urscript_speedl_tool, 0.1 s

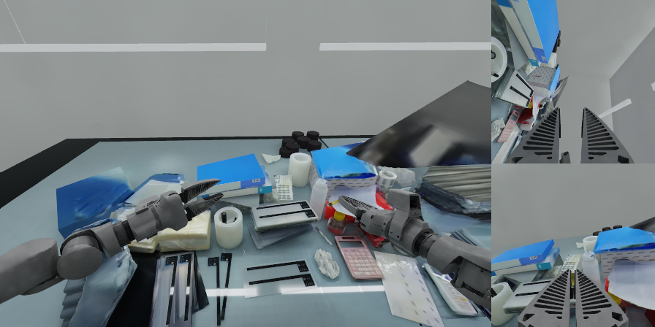R 323 434 510, -29 27 92, 95 20 24, 6. L -89 366 480, 78 -2 63, -14 -98 14, 41. Base. Camera 699, 0 50 87, 100 0 0

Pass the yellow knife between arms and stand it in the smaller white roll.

speedl(in_tool([-0.026, 0.134, -0.035, -0.31, -0.34, 0.01]), a=5) # right
rq_move(255) # right
speedl(in_tool([0.000, 0.000, 0.000, 0.00, 0.00, 0.00]), a=5) # left
rq_move(166) # left
set_base([0.000, 0.000, 0.00])
